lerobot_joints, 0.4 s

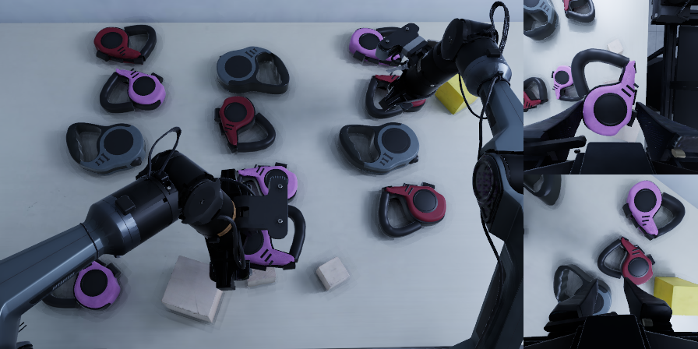R joints 0 131 -106 11 60 -41, 500 -275 84, 20 15 -97, 58 -82 -1, 45. L joints -48 93 -66 -16 58 51, 192 17 170, -1 -29 -96, -100 1 0, 84. Camera 1 5 851, 40 -2 -92, 0 -100 2
{"right_j1.pos": 0.4, "right_j2.pos": 130.5, "right_j3.pos": -106.4, "right_j4.pos": 10.8, "right_j5.pos": 60.4, "right_j6.pos": -41.0, "right_grip.pos": 45, "left_j1.pos": -47.9, "left_j2.pos": 92.8, "left_j3.pos": -66.3, "left_j4.pos": -16.0, "left_j5.pos": 57.5, "left_j6.pos": 51.0, "left_grip.pos": 85}

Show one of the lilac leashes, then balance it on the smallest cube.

{"right_j1.pos": 0.4, "right_j2.pos": 130.5, "right_j3.pos": -106.4, "right_j4.pos": 10.8, "right_j5.pos": 60.4, "right_j6.pos": -41.0, "right_grip.pos": 45, "left_j1.pos": -48.5, "left_j2.pos": 91.7, "left_j3.pos": -68.4, "left_j4.pos": -18.1, "left_j5.pos": 59.1, "left_j6.pos": 54.8, "left_grip.pos": 44}
